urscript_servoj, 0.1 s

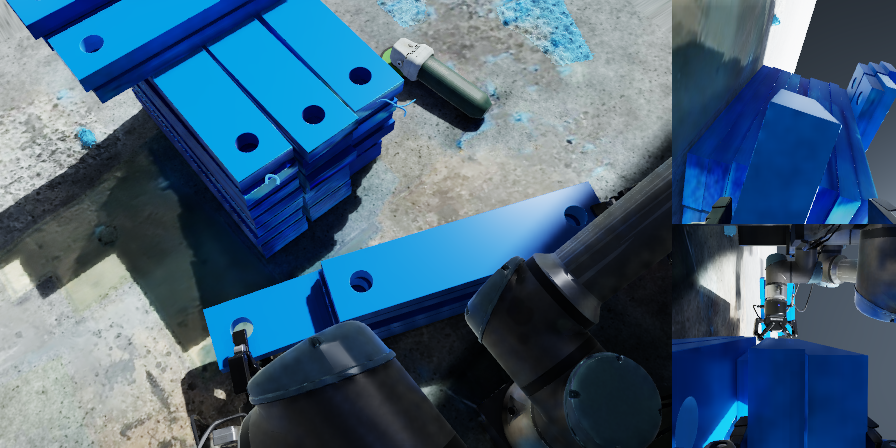R joints 1 -35 91 -56 -73 -90, 216 -610 182, 28 96 2, -1 -2 100, 69. L joints 3 -38 147 -108 25 -108, 392 5 147, 93 -37 -1, 12 27 96, 88. Camera 121 13 1100, 34 -24 -91, -57 -82 0
servoj([0.0107, -0.6039, 1.5935, -0.9717, -1.2743, -1.5723]) # right
rq_move(55) # right
servoj([0.0508, -0.6551, 2.5574, -1.8818, 0.4377, -1.8876]) # left
rq_move(0) # left

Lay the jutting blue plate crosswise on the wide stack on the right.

servoj([0.0207, -0.6213, 1.6326, -0.9951, -1.2664, -1.5735]) # right
rq_move(174) # right
servoj([0.0667, -0.6445, 2.5774, -1.9175, 0.4559, -1.8862]) # left
